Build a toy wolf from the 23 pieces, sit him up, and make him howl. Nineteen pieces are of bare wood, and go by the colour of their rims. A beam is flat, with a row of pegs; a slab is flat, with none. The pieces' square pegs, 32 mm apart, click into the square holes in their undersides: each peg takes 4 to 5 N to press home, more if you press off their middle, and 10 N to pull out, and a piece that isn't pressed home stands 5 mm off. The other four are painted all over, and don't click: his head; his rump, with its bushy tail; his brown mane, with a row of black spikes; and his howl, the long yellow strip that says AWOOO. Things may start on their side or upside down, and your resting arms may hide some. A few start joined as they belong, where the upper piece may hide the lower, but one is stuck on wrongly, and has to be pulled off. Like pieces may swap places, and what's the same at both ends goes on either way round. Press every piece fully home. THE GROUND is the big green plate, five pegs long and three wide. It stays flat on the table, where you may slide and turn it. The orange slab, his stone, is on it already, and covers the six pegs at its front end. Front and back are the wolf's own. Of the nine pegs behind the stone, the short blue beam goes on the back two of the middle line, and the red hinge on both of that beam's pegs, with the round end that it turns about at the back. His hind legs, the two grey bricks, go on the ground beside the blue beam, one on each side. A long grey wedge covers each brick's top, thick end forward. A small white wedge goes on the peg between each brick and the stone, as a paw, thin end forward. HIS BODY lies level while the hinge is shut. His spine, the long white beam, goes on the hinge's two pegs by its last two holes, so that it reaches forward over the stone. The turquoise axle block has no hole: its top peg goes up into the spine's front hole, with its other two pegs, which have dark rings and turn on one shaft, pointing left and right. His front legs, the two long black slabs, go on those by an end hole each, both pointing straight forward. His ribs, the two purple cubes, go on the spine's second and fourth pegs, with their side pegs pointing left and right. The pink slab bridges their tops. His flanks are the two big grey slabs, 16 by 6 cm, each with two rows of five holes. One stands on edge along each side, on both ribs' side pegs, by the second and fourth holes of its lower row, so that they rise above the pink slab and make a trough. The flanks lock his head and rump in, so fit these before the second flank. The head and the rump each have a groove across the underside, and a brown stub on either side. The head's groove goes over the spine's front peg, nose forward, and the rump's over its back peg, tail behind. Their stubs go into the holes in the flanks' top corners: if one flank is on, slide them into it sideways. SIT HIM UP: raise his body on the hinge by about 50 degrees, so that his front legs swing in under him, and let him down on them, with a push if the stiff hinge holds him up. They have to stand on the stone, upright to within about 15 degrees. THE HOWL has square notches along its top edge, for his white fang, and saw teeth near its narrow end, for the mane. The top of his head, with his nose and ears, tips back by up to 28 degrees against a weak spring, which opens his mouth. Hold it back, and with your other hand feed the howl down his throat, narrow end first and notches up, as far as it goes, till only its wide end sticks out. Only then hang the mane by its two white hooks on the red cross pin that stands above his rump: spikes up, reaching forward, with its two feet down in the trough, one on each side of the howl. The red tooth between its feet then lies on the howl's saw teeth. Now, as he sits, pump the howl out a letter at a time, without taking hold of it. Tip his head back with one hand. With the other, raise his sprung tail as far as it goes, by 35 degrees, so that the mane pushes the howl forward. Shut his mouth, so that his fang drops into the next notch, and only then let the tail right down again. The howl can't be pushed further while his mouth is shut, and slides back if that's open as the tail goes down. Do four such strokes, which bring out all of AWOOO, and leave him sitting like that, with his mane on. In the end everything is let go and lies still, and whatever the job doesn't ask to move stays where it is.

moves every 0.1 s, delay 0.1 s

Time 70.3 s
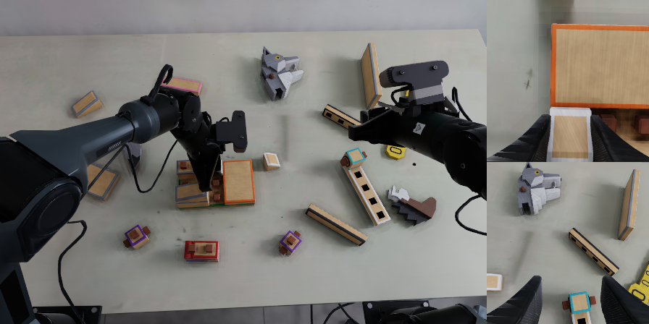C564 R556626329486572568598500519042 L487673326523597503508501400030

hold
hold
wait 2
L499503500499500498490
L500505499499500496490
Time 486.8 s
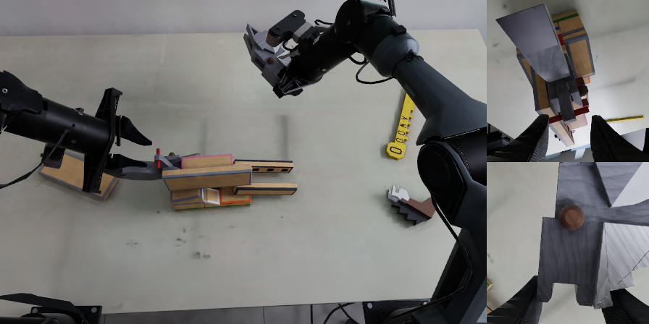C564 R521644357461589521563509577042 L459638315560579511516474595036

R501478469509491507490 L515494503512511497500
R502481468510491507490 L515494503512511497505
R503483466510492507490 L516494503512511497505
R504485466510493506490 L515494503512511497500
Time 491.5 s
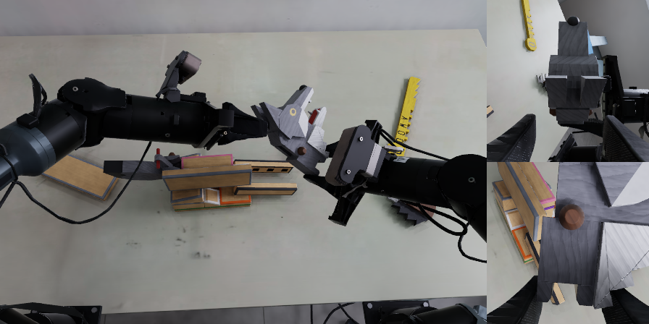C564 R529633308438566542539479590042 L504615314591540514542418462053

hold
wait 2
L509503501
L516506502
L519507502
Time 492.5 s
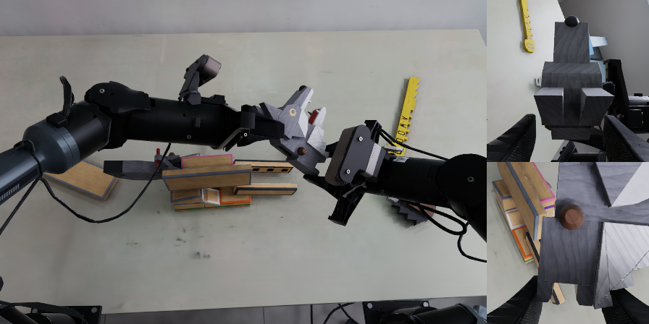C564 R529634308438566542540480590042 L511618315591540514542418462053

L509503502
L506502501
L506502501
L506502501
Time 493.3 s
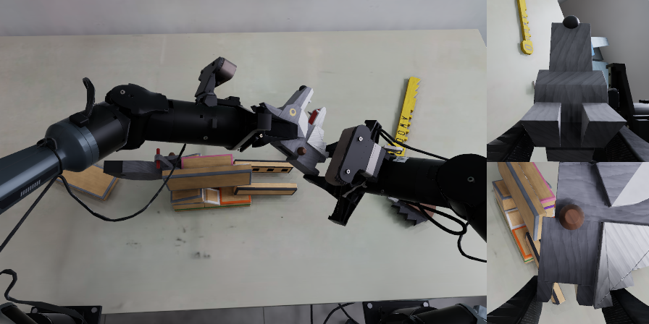C564 R529634308438566542540480590042 L516620316591540514542418462053

L500500500500499499460
L500500499500500500460
L500500498500500500460
L499500498500500500460
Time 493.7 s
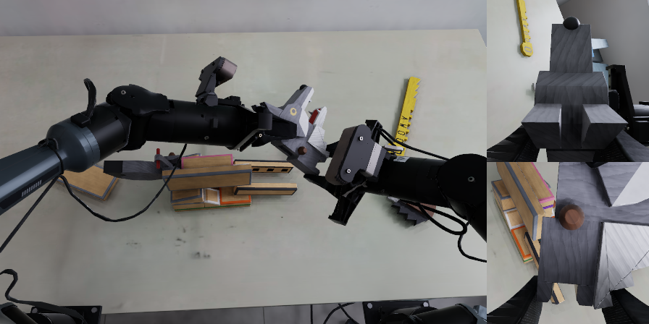C564 R529634308438566543540480589042 L516620316591540515542418461044

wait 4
R500500500500500500514
R500500500500500500512
R500500500500500500509
L500497500
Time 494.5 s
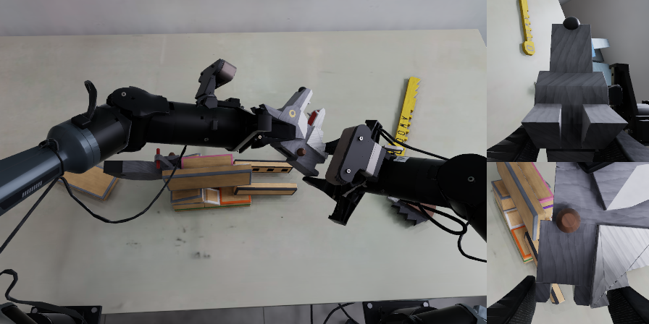C564 R529634308438566542540480589052 L516621316590540515543418462044

L501496500
L501496500
R505494496 L501496500
R511488492 L501496500
R515483489 L501496500
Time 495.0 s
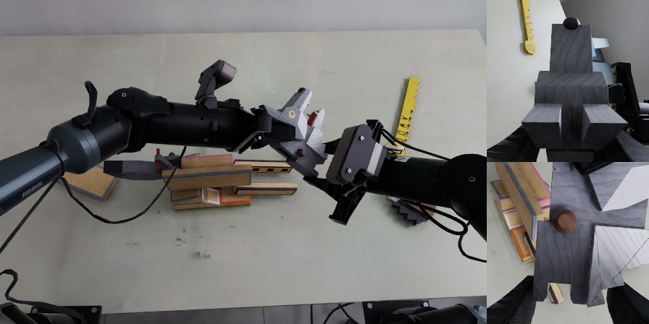C564 R530633308439566543541480589052 L516621316590540515543418462044

R516481486 L501496500
R520477483 L500495513507504501490
R524474481 L499495527514508503490
R517482485 L497498535519511504490
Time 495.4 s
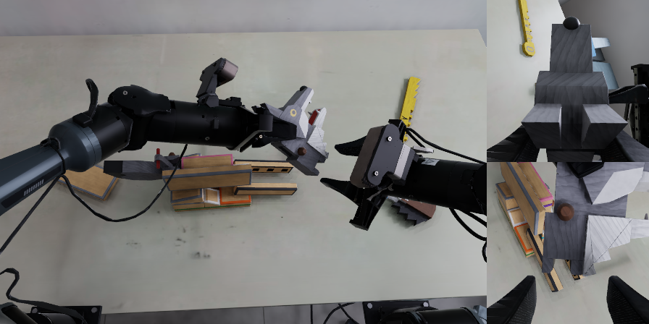C564 R536626305438565544541480589052 L517620318590540515543420458044

R508491490 L494502537520512505490
R502498495 L492506536520513506490
R502498498 L490508535519514507490
R502498499 L486511535519514508490
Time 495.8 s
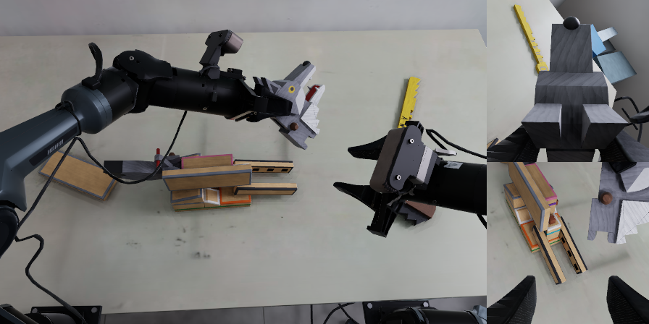C564 R539623302438566542541481589052 L515622332589543512540437434044

R502498499 L483513535519513508490
R502498499 L480516534518513509490
R502498499 L478517534517513509490
R502498499 L483513523512510507490
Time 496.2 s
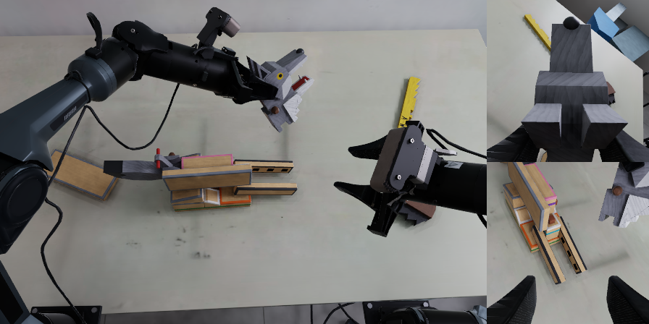C564 R539623302438566543541481589052 L510626343587548510535454418044

R502498499 L484511515511510508490
R502498499 L484510510512511509490
L492502492512511512490
L499496475511511514490
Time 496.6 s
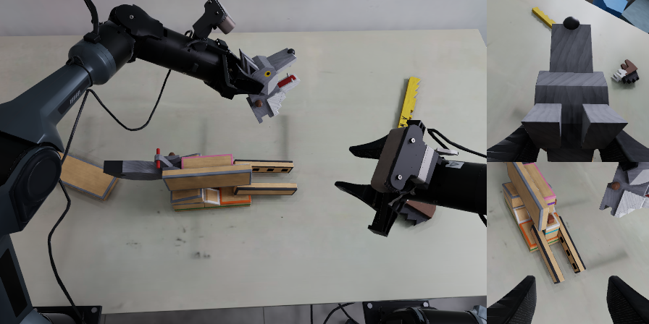C564 R539623302438566543541480589052 L506630348583555507528469409044

L502492475508508511490
L504486467509508512490
L502484463510507513490
L500488473507505510490
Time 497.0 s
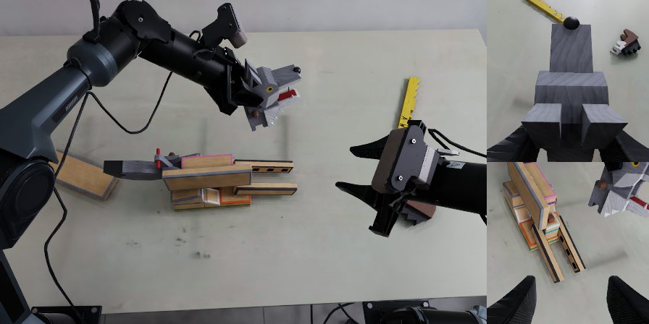C564 R539623302438566543540480589052 L506628340575566505521484403044

L498489473509505510490
L496490470511505512490
L493499469511505516490
L494507472510505517490
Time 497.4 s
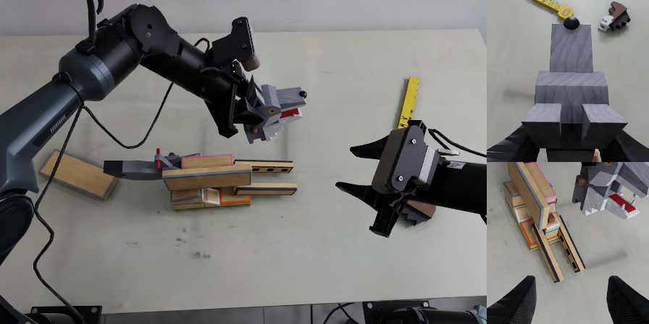C564 R539623302438566543540479589052 L506625328566575506513497401044

L494508484507502512490
L495514495503500507490
L498515502501498504490
L498516505500497502490
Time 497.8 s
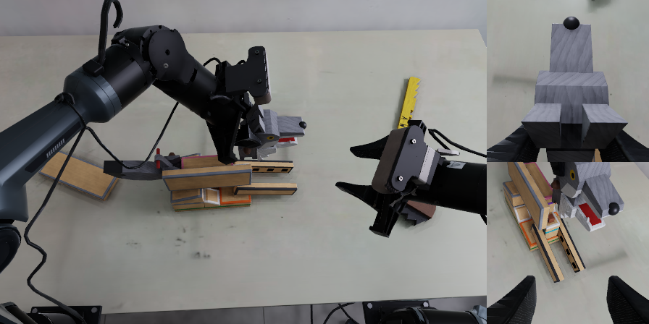C564 R539623302438566543540479589052 L505629321555583507506504400044

L498516505499497502490
L499516504499498502490
L500515504
L500513504499498502490
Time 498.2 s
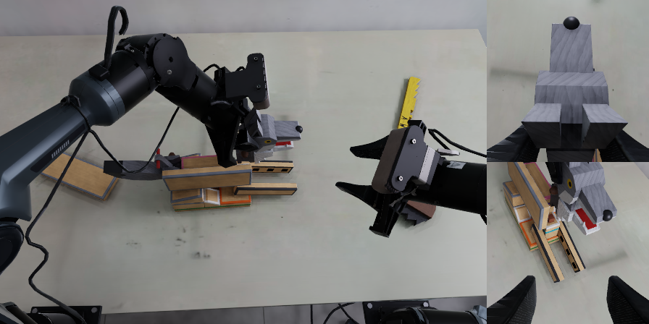C564 R539623302438566543540479589052 L504632321554584506507503400044

L500513504
L500513504
L500512504499499501490
L500509504
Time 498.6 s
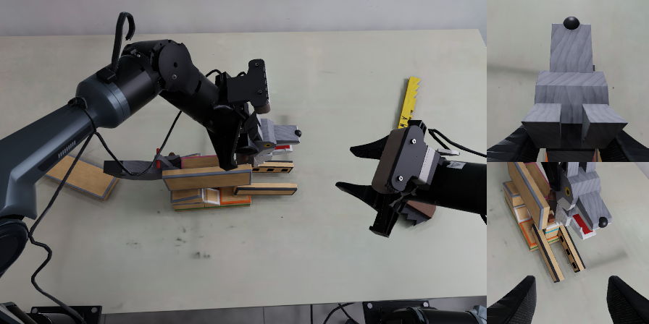C564 R539623302438566543540479589052 L504635321552585506507502400044

L500506504
L500504504
L500503504
L500503504
L500503503
L500502504
L500502503
L500501503
L500501503
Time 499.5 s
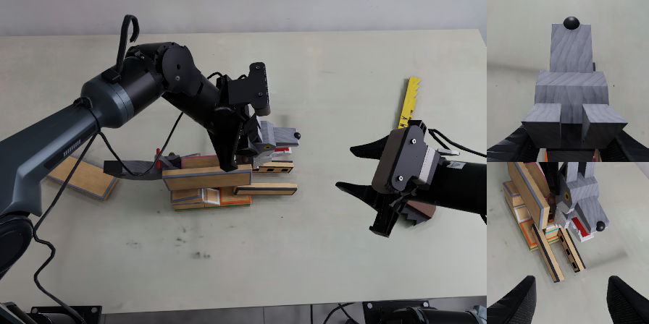C564 R539623302438566543540480589052 L504637321552585505507501400044

L500501503
L500501503
L500501503
L500501503
L500501503
L500501502
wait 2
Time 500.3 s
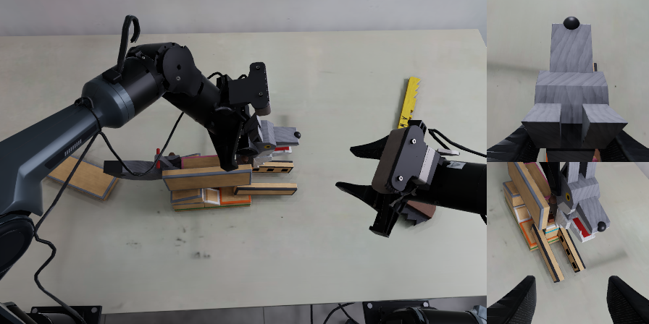C564 R539623302438566543540480589052 L505638322552585505507502400044

hold
L498501502499499501490
L496502503498498502490
L496503502
L495502502
L495503501
L495504500
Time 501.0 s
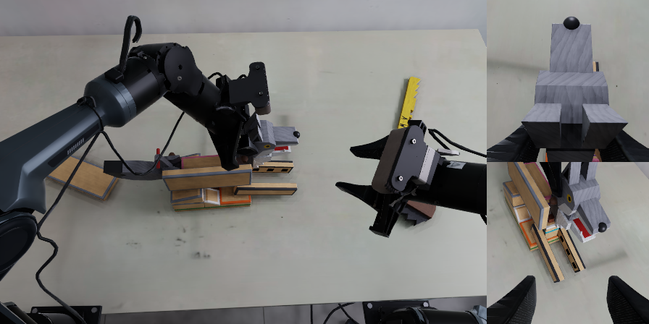C564 R539623302438566543540480589052 L504638322551586505509501400044

L495505499
L496506499
L498506499
L499505499
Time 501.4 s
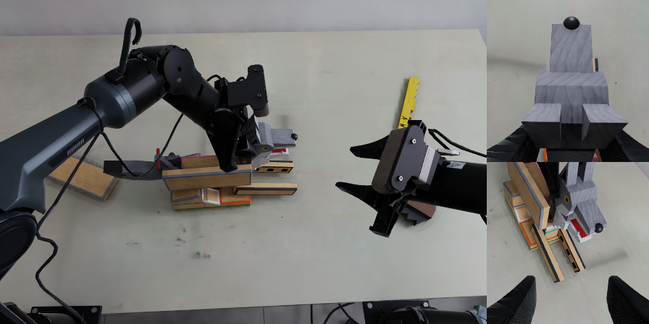C564 R539623302438566543540480589052 L504640322551586504509500400044

L499505499
L500506499
L500504499
L499503499
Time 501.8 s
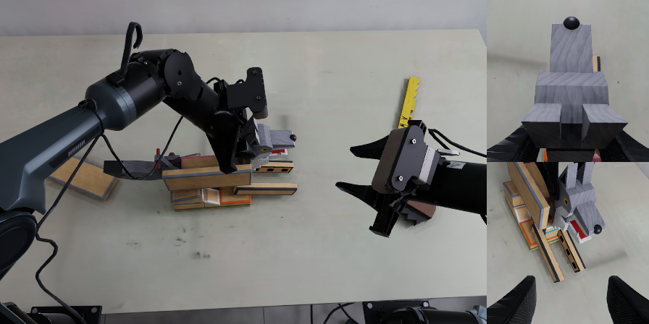C564 R539623302438566543540480589052 L503641322550586505510500400044

L499502499
L499501499
L499501499
L500501498
L500501498
L500501498
L499501499
L499501499
hold
L500501499
L500501499
L499501499
hold
hold
L500501498
L500501498
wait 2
L500501497
L500501495
L500501494
L499500493
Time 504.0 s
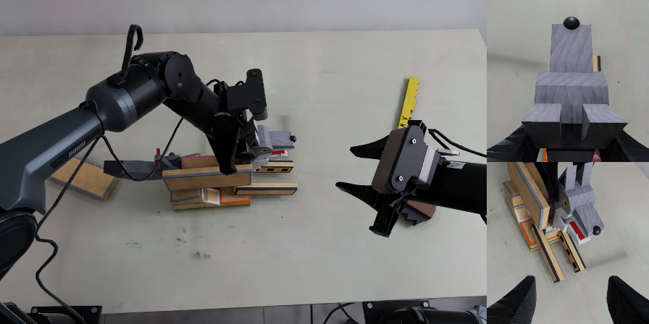C564 R539623302438566543540480589052 L503642322551586505510500401044

L499499491
L500500490
L500500489
L500500488
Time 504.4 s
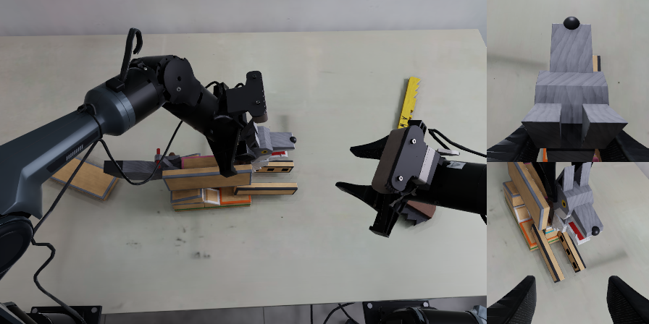C564 R539623302438566543540480589052 L503642321551586507510502401044

L500500489
L500499489
L499499490
L499499491
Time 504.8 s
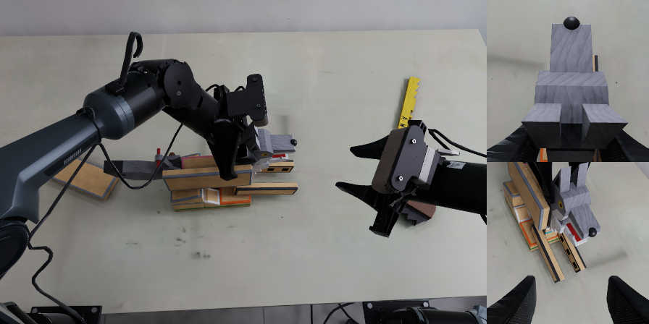C564 R539623302438566543540480589052 L504642320551586507510502401044

L499500491
L500499492
L500499492
L500499492
L500499492
L500499492
L499499492
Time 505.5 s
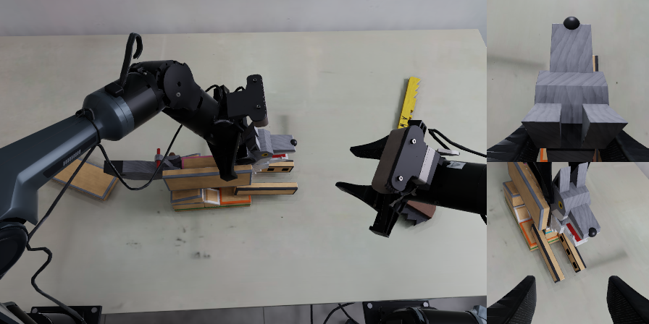C564 R539623302438566543540480589052 L504642320551586507510502401044

L499499494
L499499497
L498499499
L498499500
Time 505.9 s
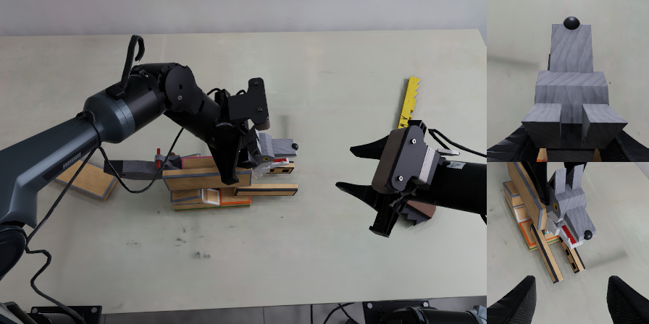C564 R539623302438566543540480589052 L504642318551586506510501401044

L498499500
L498499500
L498499500
L498499500
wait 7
L500500500500500500514
L500500500500500500510
L487481499501499500507
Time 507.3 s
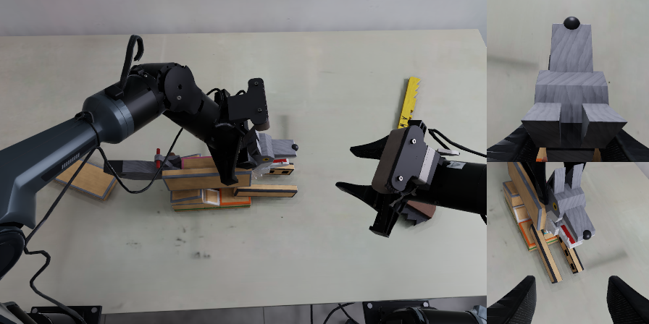C564 R539623302438566543540480589052 L504641317551586505509500400049

L476462501
L464466503504499503507
L459478505506500506507
L457490507508501509500
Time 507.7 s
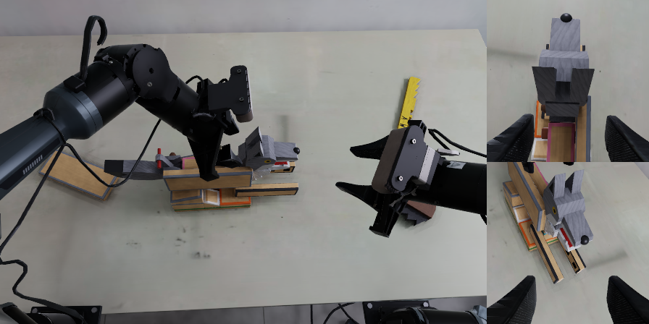C564 R539623302438566543540480589052 L496631315549587505509501400057

L456499507509502511510
L454503505509503512510
L454505504510503512505
L469505505507502508500
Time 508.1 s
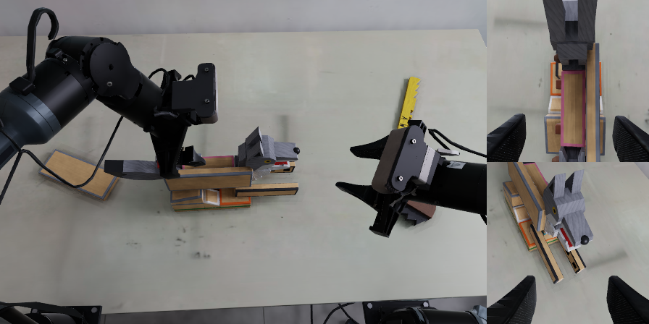C564 R539623302438566543540480589052 L481629316540591512505511401068

L469505504507502509510
L465506503507502510510
L458506502508503512505
L470505503506502509500
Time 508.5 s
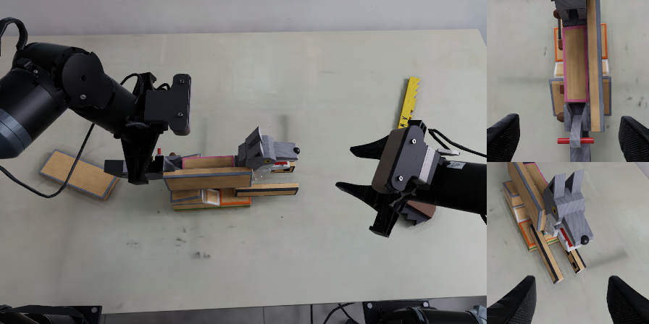C564 R539623302438566543540480589052 L469630315531594517500518402078

L470505503506503509507
L465507502506503511507
L458508501507503513500
L455509502507504515500
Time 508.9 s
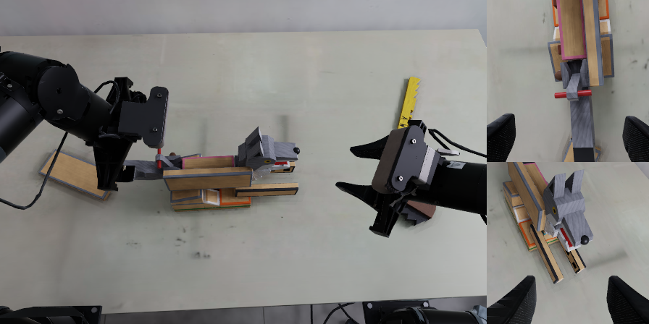C564 R539623302438566543540480589052 L458631313521596521494523403084

L455509504506504515500
L455509506506504515500
L455510508504505515500
L455511511503505515500
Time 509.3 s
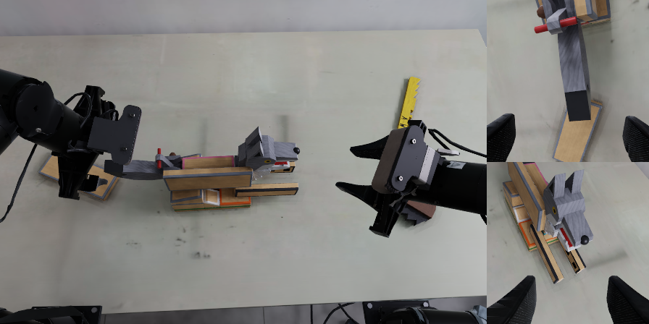C564 R539623302438566543540480589052 L443634312506597524485525404084

L456511513503505514500
L457513517502505513500
L459515521500505513500
L461518523498505512500
